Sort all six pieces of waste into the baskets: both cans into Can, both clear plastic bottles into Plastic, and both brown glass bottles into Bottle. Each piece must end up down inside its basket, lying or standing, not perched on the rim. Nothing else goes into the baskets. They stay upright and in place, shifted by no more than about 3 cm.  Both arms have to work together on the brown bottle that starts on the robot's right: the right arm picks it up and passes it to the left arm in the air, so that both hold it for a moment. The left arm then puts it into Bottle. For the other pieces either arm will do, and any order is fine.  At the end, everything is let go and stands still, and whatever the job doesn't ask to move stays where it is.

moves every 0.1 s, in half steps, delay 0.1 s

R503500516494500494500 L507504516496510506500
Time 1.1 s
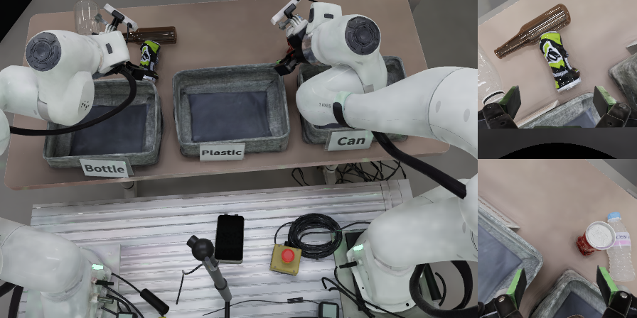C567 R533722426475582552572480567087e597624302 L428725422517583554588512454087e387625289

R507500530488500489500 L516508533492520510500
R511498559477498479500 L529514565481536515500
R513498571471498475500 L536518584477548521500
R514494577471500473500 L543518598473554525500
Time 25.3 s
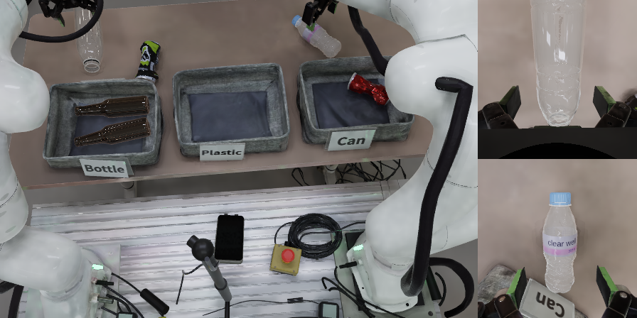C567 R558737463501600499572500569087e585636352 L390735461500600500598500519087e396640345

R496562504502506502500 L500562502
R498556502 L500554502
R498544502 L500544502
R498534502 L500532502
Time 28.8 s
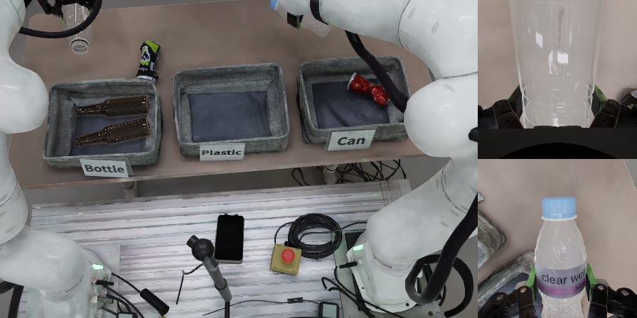C567 R539715447503599516547485587056e586627330 L390730461500600500598500519076e395640344

R418488418516464493490
R418496420516464493490
R418508416516466495490
R420512418516466495490
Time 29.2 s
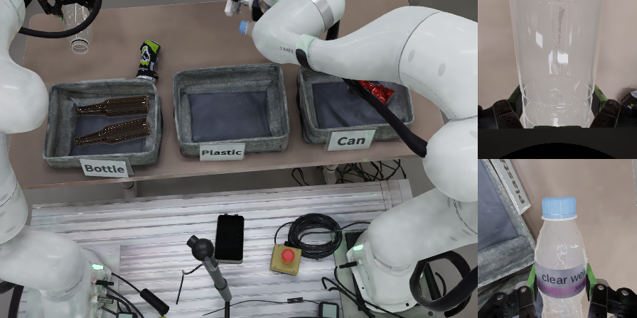C567 R520713430502596528521472594056e587624317 L390730461500600500598500519076e396640344

R425534424514468495490
R427556431514472495490
R446588449510480496490
R462604464508484498490
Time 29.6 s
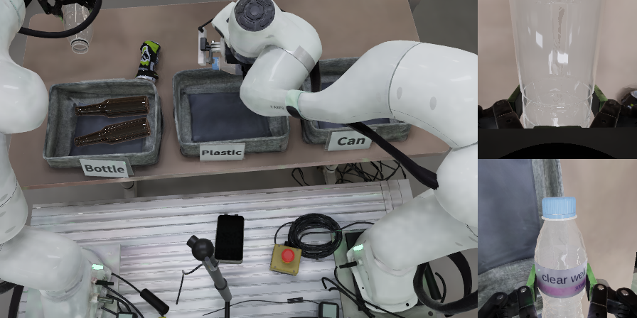C567 R504722414498593538498462593056e587624313 L390730461500600500598500519076e396640344

R483606487504492498490
R490598498
R498574502
R498556502
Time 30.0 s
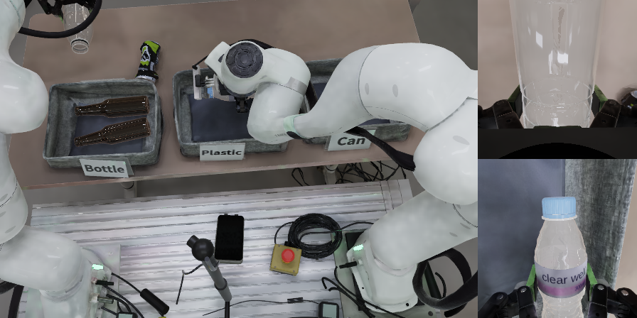C567 R500743410497592540493460592056e581625321 L390730461500600500598500519076e396640344

R502538500
R500532502
R500520502502498500514
R502508502502498500514
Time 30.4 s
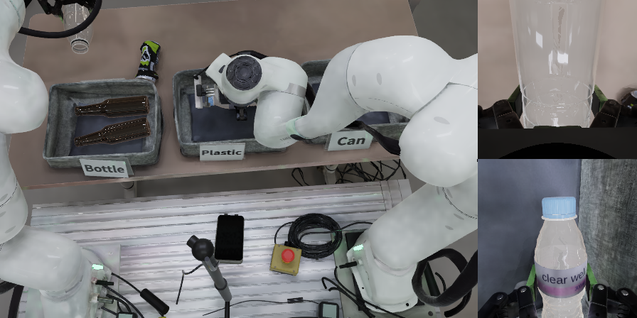C567 R500751410497592540493460591056e579627327 L390730461500600500598500519076e396640344

R502500502500500500514
R502500500500500500509
R502478490
R503456482
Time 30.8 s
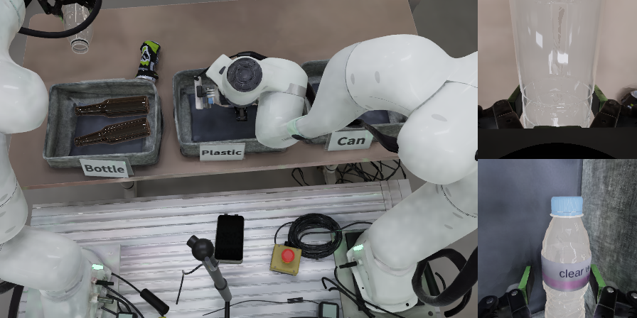C567 R500752410497591540493459591070e579627327 L390730461500600500598500519076e396640344

R486432489494520508500
R470428503487538515500
R445432525483550523500
R436438531481558527500
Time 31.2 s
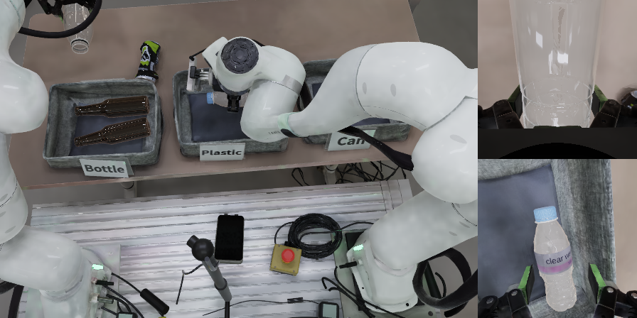C567 R495738410495593537515464592070e580626322 L390730461500600500598500519076e396640344

R426448537481560527517
R422454538481560527517
R414470542481562527515
R410482546479562527506
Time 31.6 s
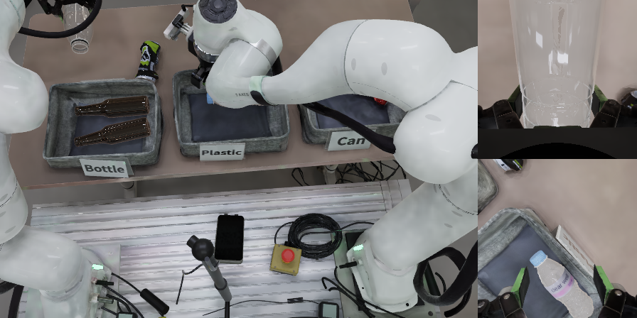C567 R480727418489596527561485578084e575629330 L390730461500600500598500519076e396640344

R404498550481560527500
R403506554481560527500
R406518550481562527500
R406524550481562529500
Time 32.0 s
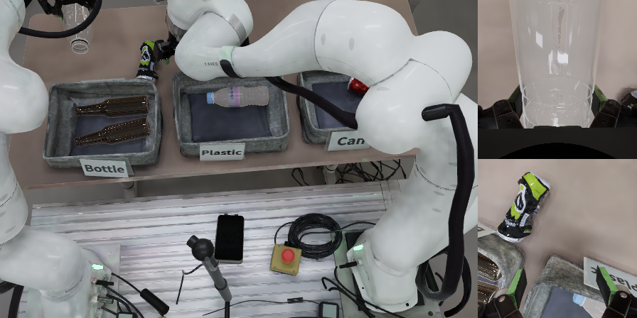C567 R460727429479596520591511541087e565637344 L390730461500600500598500519076e396640344

R416530544485556525500
R426534541487550523500
R449526530489536518500
R465518520493522512500
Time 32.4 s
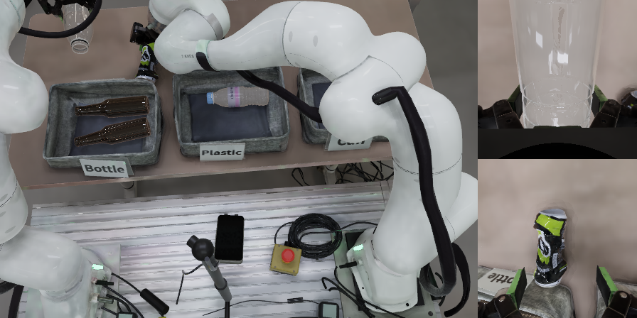C567 R444734438470593519595531500087e556648353 L390730461500600500598500519076e396640344

R486506509496510504500
R494498502
hold
hold
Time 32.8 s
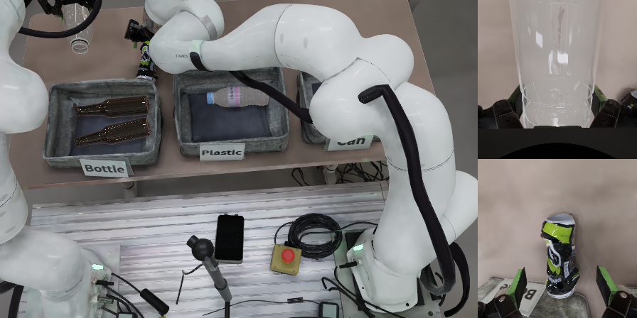C567 R440735440468593520594534493087e553652355 L390730461500600500598500519076e396640344

hold
hold
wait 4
R494516500
R488532499
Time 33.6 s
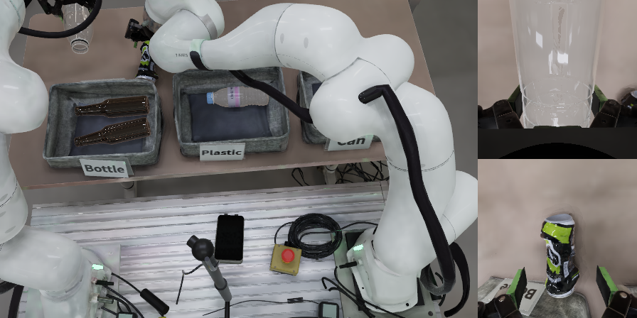C567 R440735439468593519594534493087e552652355 L390730461500600500598500519076e396640344

R478552501
R474558505
R476550505
R480540505
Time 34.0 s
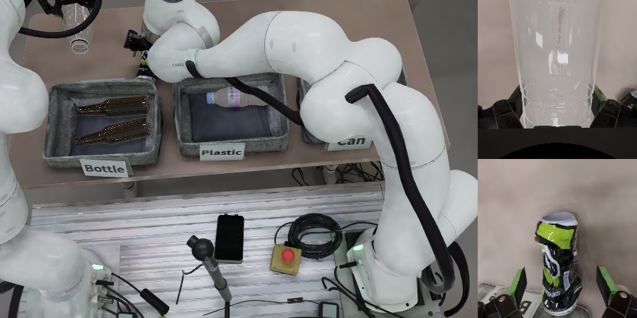C567 R437746439468593518594534493087e549657357 L390730461500600500598500519076e396640344

R486530505
R488528505
R490518504502502502460
R494508502502502500460
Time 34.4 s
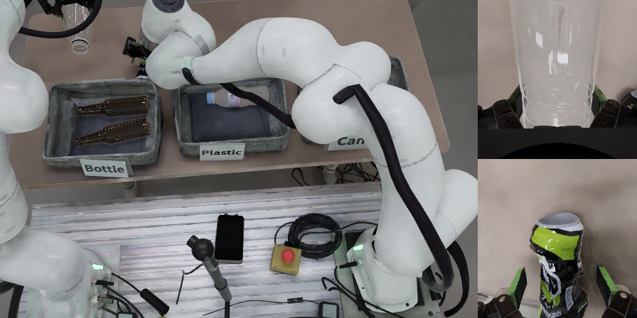C567 R434752439468593519594534493086e547661359 L390730461500600500598500519076e396640344

R498500502502502500460
R498500502502502500460
R498500502500500500460
R498500500500500500460
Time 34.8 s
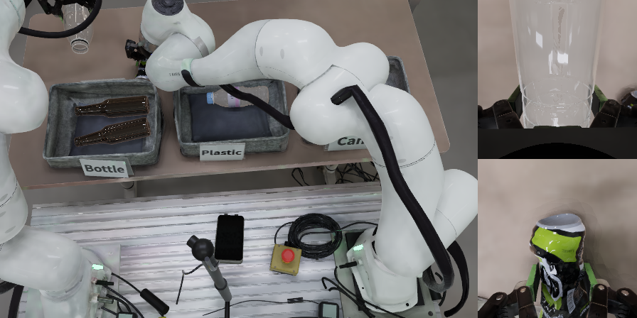C567 R434753440468593520594534492052e546661358 L390730461500600500598500519076e396640344

R500480500500500500460
R500460500500500500460
R500424500500500500460
R500408498500500500460
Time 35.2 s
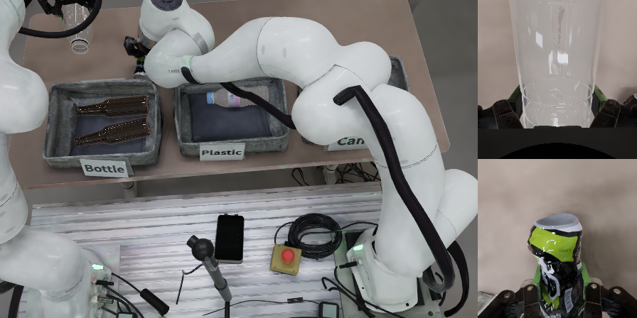C567 R434747440468593520594534493045e547660358 L390730461500600500598500519076e396640344

R500420498
R500442498
R498476500
R498492498
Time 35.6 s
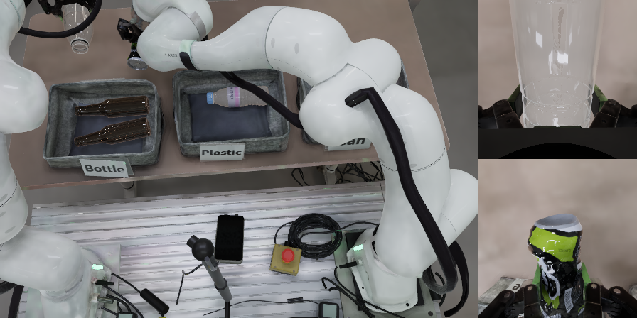C567 R434732440468592520594534493045e549655355 L390730461500600500598500519076e396640344

hold
hold
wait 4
R508480498
R518462497500498498490
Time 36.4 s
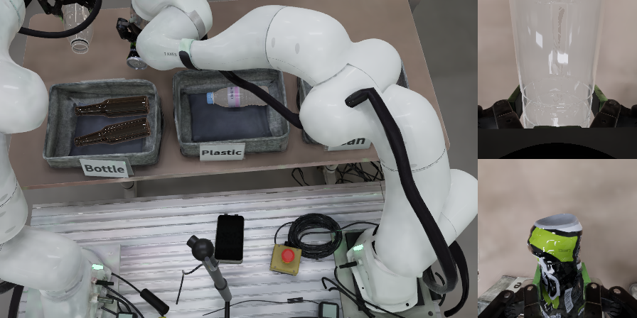C567 R434731440468592520594534493045e550654354 L390730461500600500598500519076e396640344

R559454485498496494490 L512486491498508500490
R591462474498494492490 L527472481498516498490
R618478467500494492490 L554452460496528496490
R624488464500492492490 L569444445496538494490
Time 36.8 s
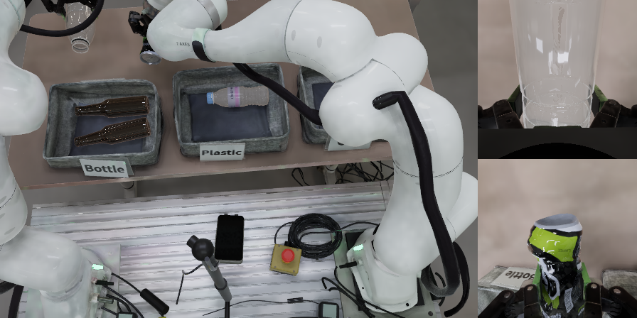C567 R447723437471594519595530496045e558645349 L395726459501600498599499510076e396638341

R624500464500492492490 L585452432496542494490
R624502468500492492490 L591462430496544494490
R622502466500492492490 L598478426494546494490
R622502464500492492490 L598486426494544494490
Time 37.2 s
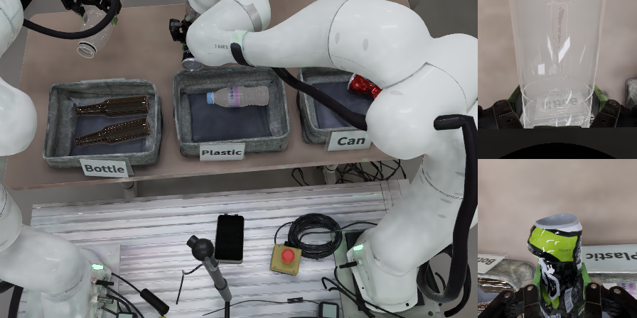C567 R474722430477596518597524502045e572632337 L413717445505600494597494478076e397633332

R622500466502492492490 L598494424494542494490
R624502468502494492490 L598498424496542494490
R622500468500494492490 L598500426496542492490
R622500468500492492490 L598502426494542492490
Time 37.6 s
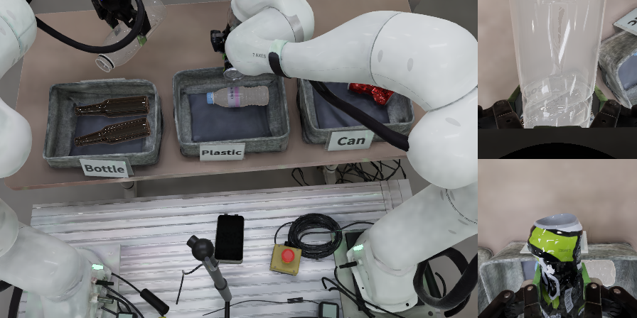C567 R499722423482597517598517507045e583626323 L435715430506599488584488448076e398630324

R624500466500492490490 L598502426494542492490
R624500466500492490490 L600500427496542494490
R624500466500492490490 L600498425496542494490
R624500468500492492490 L598498424494542494490
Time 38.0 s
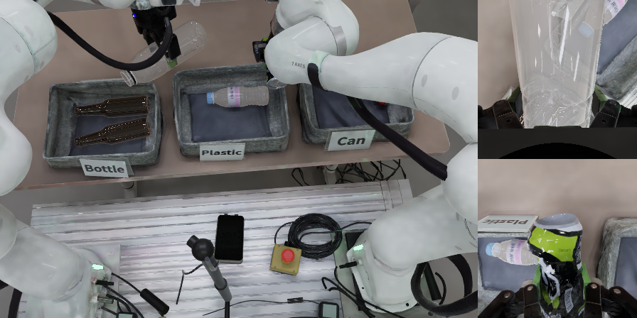C567 R525722416488598517599510513045e593624308 L456715414507598482563482424076e401629320

R624506468500492492490 L597500428494542492490
R622512468500492490490 L599502431494544492490
R613538471500492490490 L599516431494542494490
R603560473500494492490 L597528432494540494490
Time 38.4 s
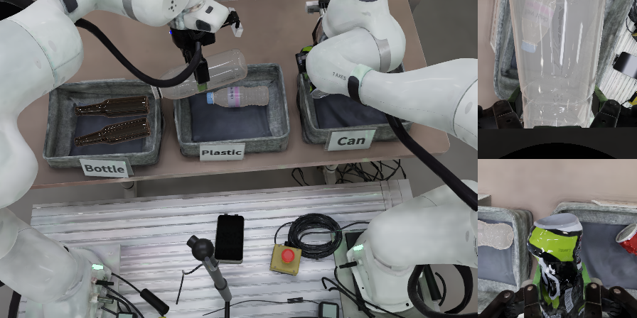C567 R551724410493598516598504519045e600625295 L478716398505597476533476409076e405629319

R571586483502496496490 L583562444496534494490
R542596492 L568584455498528494490
R514584499 L539602474498516496490
R506564504 L521602487500508498490
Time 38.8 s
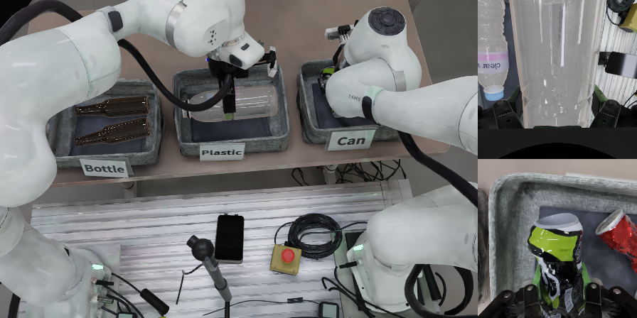C567 R564741406495599517598501522045e601625294 L494730387502596473510472404076e412632323

R500540506 L504580498
R500536502 L502560498
R500522502500500498520 L502538498
R500510502500500498520 L500534500
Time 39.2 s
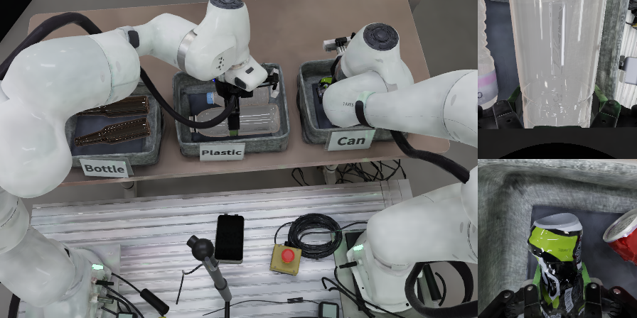C567 R565751406496599517598501522045e599624301 L496746386502596472508472404076e415635327

R500498502500500498520 L500522500500500500514
R502500500500500500514 L500510500500500500511
R502476500500500500505 L500500500500500500511
R502454500 L500500500500502500505
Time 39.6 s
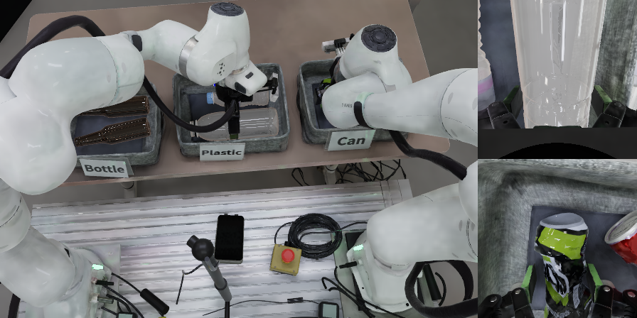C567 R565751406496598517598500522065e599624301 L496750386502596472508472404084e416636328

R508414500 L498478506
R516394499 L497454512
R522388499 L486414507
R522398497 L472392497
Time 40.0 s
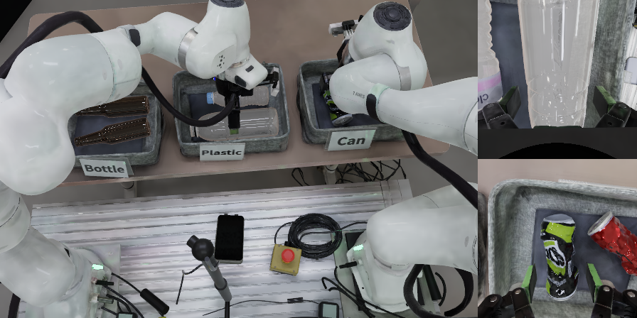C567 R567732407496598518598500522065e602626290 L495743387502596472508472404087e415635327

R516430501 L467388488
R512454501 L469398489
R506484500 L478432491
R502496500 L486454493
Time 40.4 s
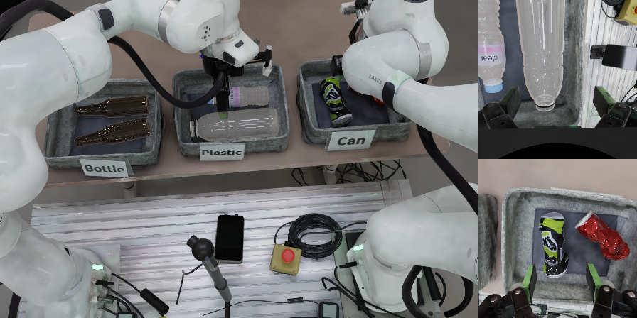C567 R569719407496598517598500522065e605629283 L489721386502596472507472404087e409630320

L494482496
L498496496
hold
hold
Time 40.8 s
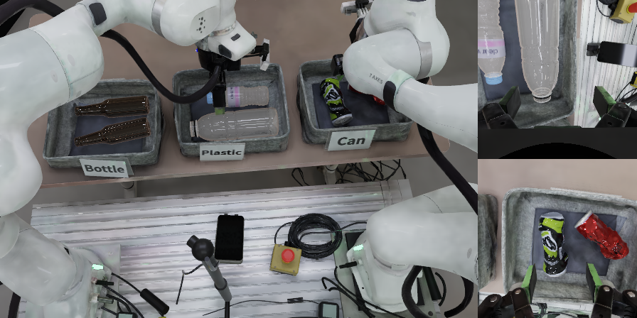C567 R570719407496598517598500522065e605629283 L488717385501596472507472404087e407630318

hold
hold
hold
hold
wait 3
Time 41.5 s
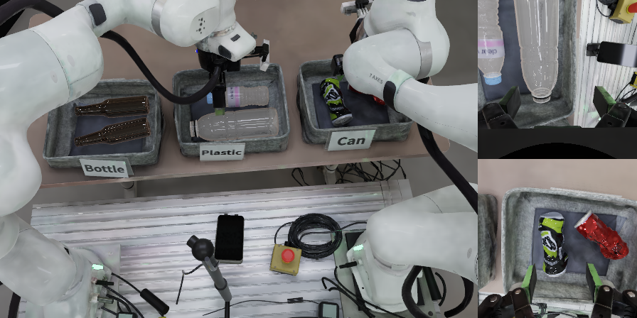C567 R570719407496598517598500522065e605629283 L488717385502596472507472404087e407629318

hold
hold
hold
hold
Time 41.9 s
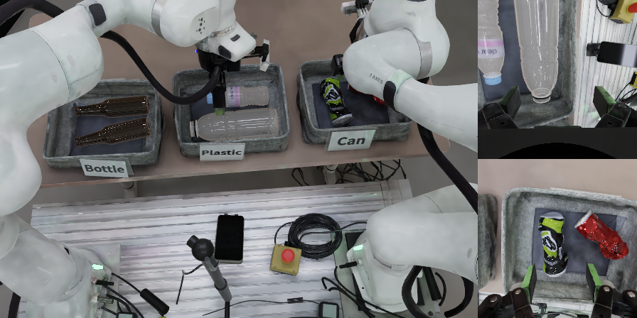C567 R570719407496598517598500522065e605629283 L488717385502596472507472404087e407629318

hold
